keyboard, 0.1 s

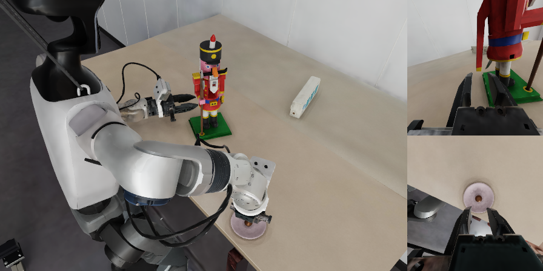R 93 561 351, 10 96 25, 92 1 -40, 30. L -33 557 742, 96 0 27, 26 20 -94, 27. Camera 624, 0 69 73, 100 0 0

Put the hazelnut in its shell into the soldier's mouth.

-
